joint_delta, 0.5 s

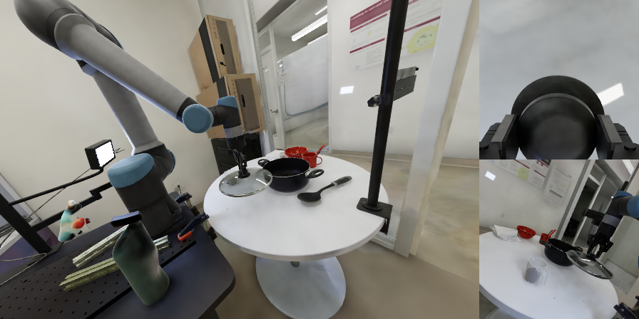R joints -210 -94 141 -137 -90 -6, 358 -50 187, 0 0 -100, -40 -92 0, 43. Camera 45 -520 430, 52 79 -32, 77 -60 -22

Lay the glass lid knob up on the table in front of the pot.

R492491529480500493460
